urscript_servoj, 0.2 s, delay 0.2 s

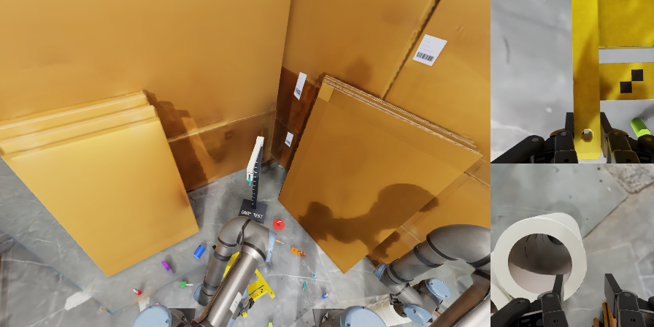R joints -144 -149 -125 4 90 135, 148 -741 340, 0 1 -100, 18 98 1, 40. L joints -120 -184 -124 33 83 -59, 135 36 164, -14 -7 -99, 48 -88 -1, 24. Camera -73 52 1576, 70 -1 -72, 0 -100 2
servoj([-2.5183, -2.5923, -2.1882, 0.0623, 1.5683, 2.3562]) # right
rq_move(138) # right
servoj([-2.0981, -3.2201, -2.1672, 0.5813, 1.4424, -1.0375]) # left
rq_move(187) # left

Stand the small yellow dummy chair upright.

servoj([-1.8668, -2.9778, -2.3505, 0.2888, 1.3125, -0.6743]) # left
rq_move(254) # left
